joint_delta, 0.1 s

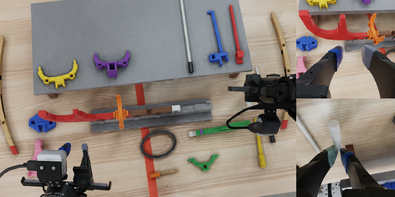R joints 45 43 -81 55 -86 5 36, 340 -252 38, 35 12 -93, 8 98 16, 7. L joints 34 -22 8 109 -22 3 4, 234 145 138, 85 -21 -48, -18 -98 12, 27. Camera 130 14 824, 26 -3 -97, -12 -99 0

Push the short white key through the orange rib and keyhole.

R502539533548568470534493 L485493484550421490603499
